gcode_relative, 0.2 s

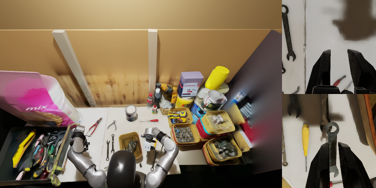R 273 -126 109, -2 -1 -100, 15 99 -1, 11. L 206 336 132, -18 -4 -98, -18 98 -1, 21. Camera -50 -61 1051, 66 0 -75, 3 -100 2

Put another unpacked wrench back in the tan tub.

T1 G91 G1 X-4.8 Y29.5 Z0.0 A0.2 B0.1 C0.8 S0.0
T2 G91 G1 X0.0 Y0.0 Z0.0 A0.0 B0.0 C0.0 S20.7
